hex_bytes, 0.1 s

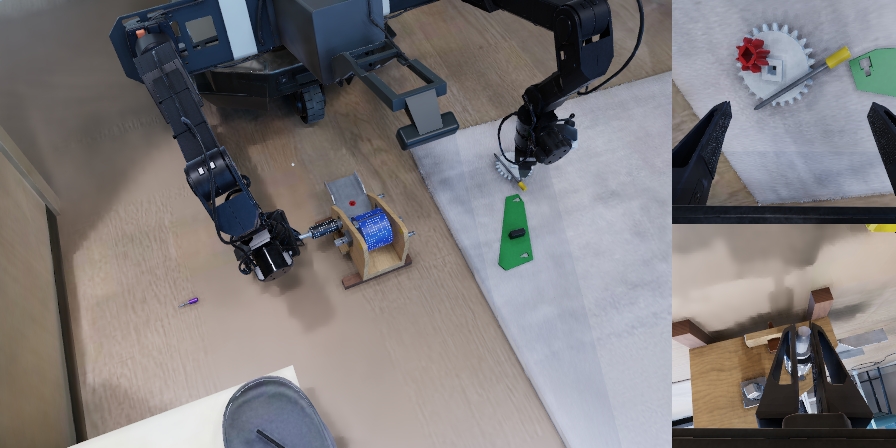R -92 1050 593, 38 84 39, -36 -25 90, 10. L 455 1007 796, 26 95 20, -15 24 -96, 92. Camera 1129, 0 86 52, 100 0 0

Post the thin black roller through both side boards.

7F0804809800800800FFF800800800800800800001
